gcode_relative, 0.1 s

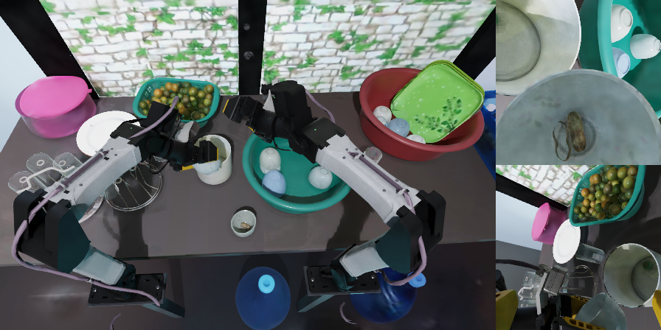R 355 -33 319, 61 66 -43, 13 -62 -77, 94. L 308 79 192, 20 -62 -76, -17 -78 60, 81. Camera -147 -27 854, 55 -3 -84, -4 -100 0

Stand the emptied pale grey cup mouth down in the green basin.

T1 G91 G1 X-2.2 Y0.9 Z-0.7 A-0.2 B-0.2 C0.0 S93.5
T2 G91 G1 X1.2 Y-1.4 Z0.9 A-0.3 B1.0 C0.2 S40.6
